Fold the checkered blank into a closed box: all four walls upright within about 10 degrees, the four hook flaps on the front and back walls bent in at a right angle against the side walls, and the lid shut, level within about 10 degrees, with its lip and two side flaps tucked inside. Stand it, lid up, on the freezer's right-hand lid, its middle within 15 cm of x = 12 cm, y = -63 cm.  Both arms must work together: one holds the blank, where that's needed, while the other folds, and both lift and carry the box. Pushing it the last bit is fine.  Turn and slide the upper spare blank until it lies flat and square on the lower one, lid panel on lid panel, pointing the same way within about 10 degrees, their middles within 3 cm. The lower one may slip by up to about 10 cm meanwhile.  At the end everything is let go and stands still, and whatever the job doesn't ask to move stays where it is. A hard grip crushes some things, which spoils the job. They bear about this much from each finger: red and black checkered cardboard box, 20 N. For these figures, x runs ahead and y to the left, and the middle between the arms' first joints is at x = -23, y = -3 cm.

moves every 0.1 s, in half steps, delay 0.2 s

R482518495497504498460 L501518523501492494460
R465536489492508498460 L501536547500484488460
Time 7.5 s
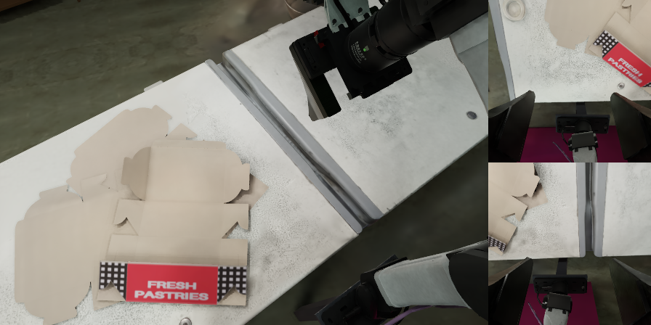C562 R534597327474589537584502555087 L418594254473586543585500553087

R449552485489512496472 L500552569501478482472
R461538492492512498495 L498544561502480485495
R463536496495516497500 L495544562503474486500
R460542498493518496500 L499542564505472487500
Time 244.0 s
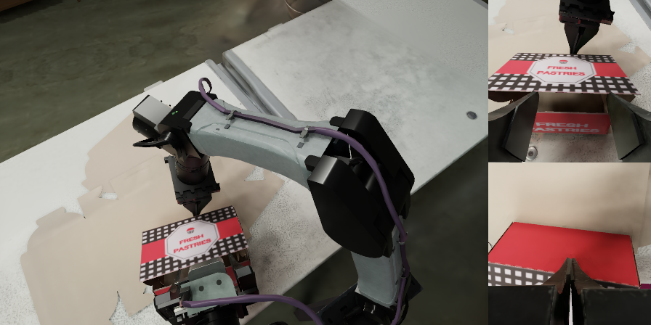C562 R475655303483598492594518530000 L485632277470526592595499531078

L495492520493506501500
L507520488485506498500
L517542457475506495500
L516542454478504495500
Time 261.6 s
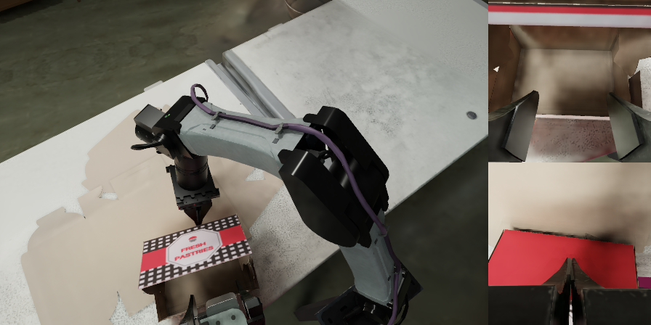C562 R476660299489597479594517530000 L488652268469525592595500532078

R510504483489500499500
R510504483489500499500
R510504483492500498500
R512504484492500498500
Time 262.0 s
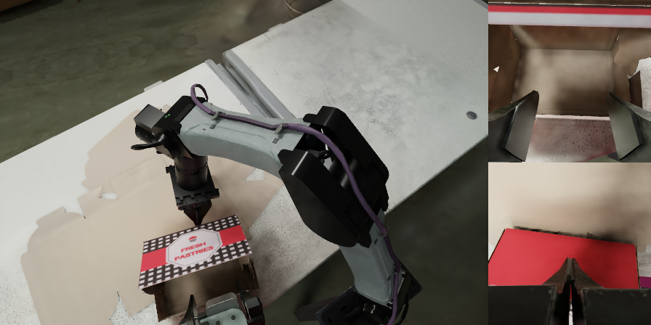C562 R475660298489597478594518530000 L488652268469525592595501532078

R512504484492500498500
R508502486492500498500
R505500491
R503498495
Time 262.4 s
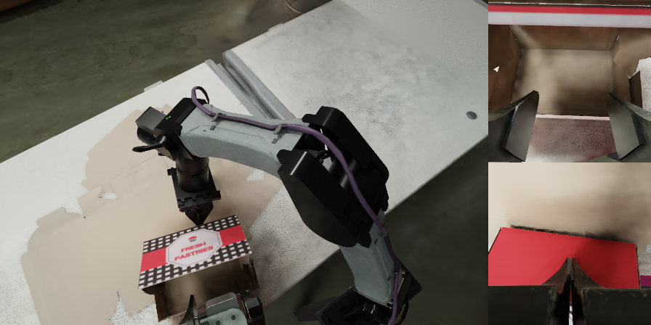C562 R476660297489597476594517529000 L488652268469525592595501532078

R503498495
R503498495
R505500496
R504500497
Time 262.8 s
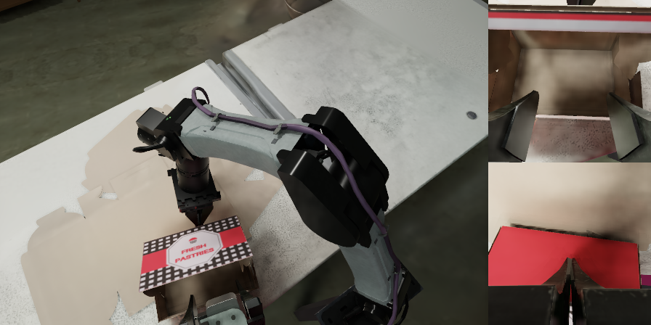C562 R476660297489596475594518529000 L488652268469525592595501532078

hold
hold
hold
hold
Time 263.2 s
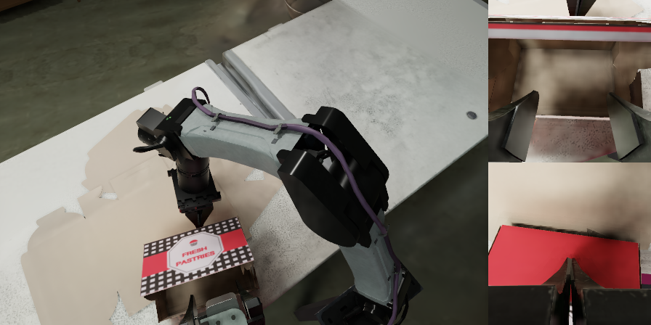C562 R476660296489596474594518529000 L488652268469525592595501532078

hold
hold
hold
hold
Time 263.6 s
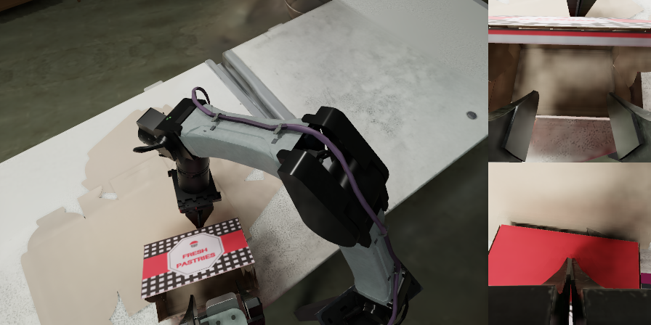C562 R476660296489596474594518529000 L488652268469525592595501532078

hold
R500496509504500500500 L501482498
R496492516510500503500 L501466498
R495482518518500505500 L504454484496510516500
R494474519529500509500 L508444473493520528500
R492474518526500510500 L513438477491528550500
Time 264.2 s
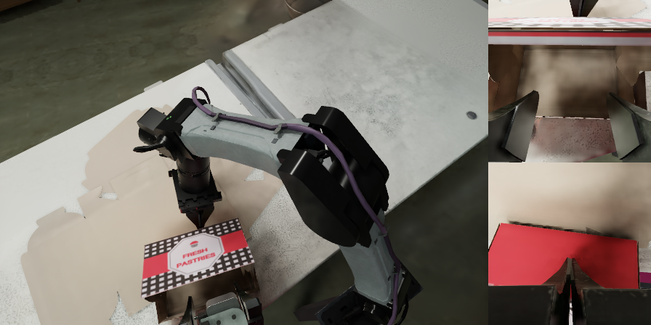C562 R477660296490596474594518529000 L487651267469526591595505531078

R483470522524500514500 L509436489488526567500
R472474526522500514500 L505436498487526580500
R471480523520500513500 L504432500487526584500
R472480521520500513500 L503432499489526585500
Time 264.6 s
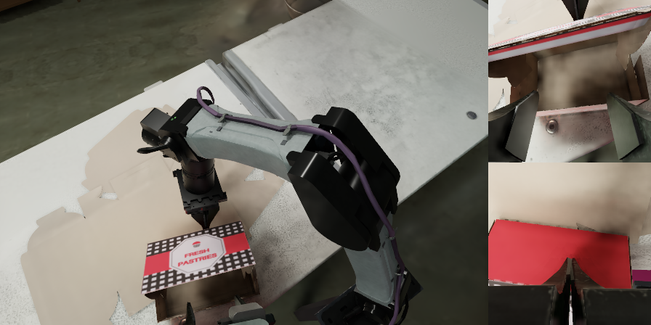C562 R480659296492597477594515530000 L488646263476527593594532514078

R470480520519500515500 L502428501491526586500
R473480519516500513500 L500434509493522586500
R480486516510502510500 L499438518497520583500
R487494511506502506500 L501440523499520580500
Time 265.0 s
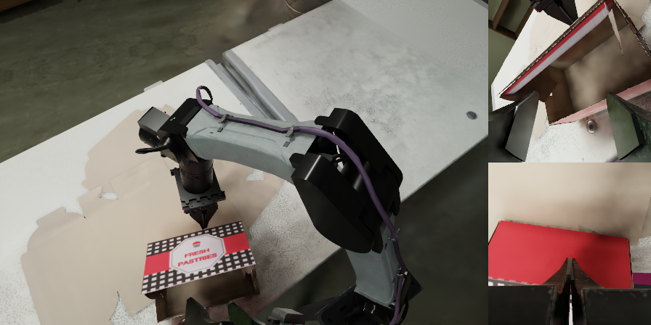C562 R478658297489598481594516531000 L488641262480528594570571494078

R490498506 L505438528502520574500
R494498503 L505440528502520570500
R496496500 L501448528501520572500
R497496501 L495460541503512548500
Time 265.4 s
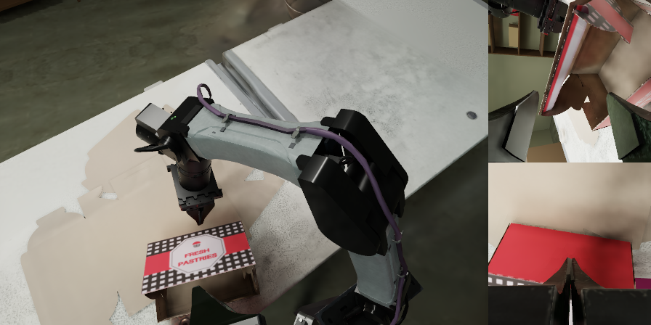C562 R476657299486598485593518531000 L487636264481526595529594480078

R498496499 L493470553506508522500
L493472562511504501500
L496472564513504489500
L506470547515506485500
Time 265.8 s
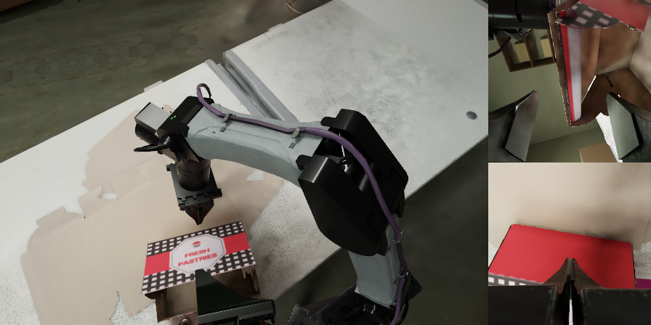C562 R476657299486598485593518531000 L484634269478525594498597474078

L513468530517506482500
L516466516518506480500
L511468513517502482500
L506472510514500483500
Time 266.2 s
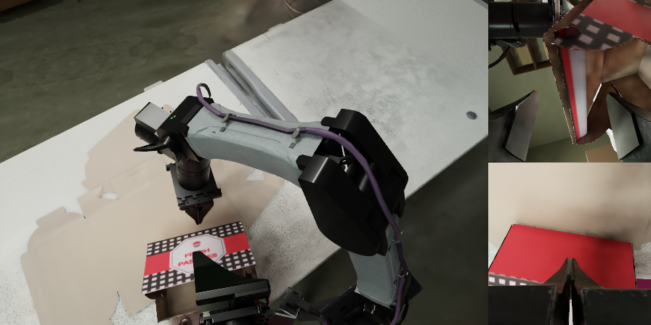C562 R476657299486598485593518531000 L483634275480525595495596473078

L504472509514500483500
L505474507514498483500
L504476505513498484500
L503480504511498488500
